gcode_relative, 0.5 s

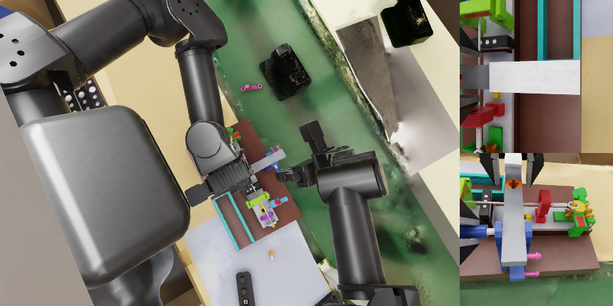R 366 -72 170, -47 27 -84, 87 -2 -50, 16. L 261 -14 165, 22 0 -98, 3 100 1, 43. Camera 192 -67 973, 8 16 -98, 88 -48 0

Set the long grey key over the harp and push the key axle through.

T1 G91 G1 X0.2 Y9.3 Z0.0 A0.0 B0.0 C0.0 S0.3
T2 G91 G1 X0.0 Y0.0 Z0.0 A0.0 B0.0 C0.0 S42.4
